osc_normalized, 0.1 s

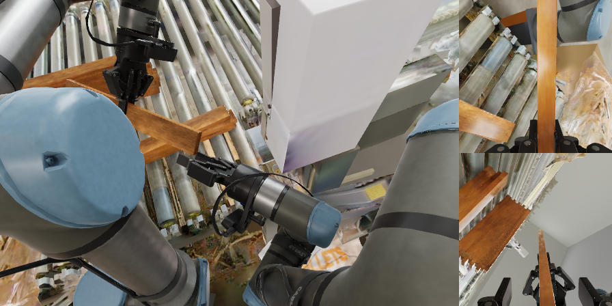R 297 211 243, 25 97 -1, -56 15 82, 70. L 378 398 274, -70 16 -70, -68 16 72, 16. Camera 67 -10 743, 45 24 -86, 27 -96 -13

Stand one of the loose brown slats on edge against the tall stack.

[0.000, 0.000, 0.000, 0.000, 0.000, 0.000, -0.61, 0.016, 0.043, 0.028, -0.007, -0.039, 0.017, 1.00]
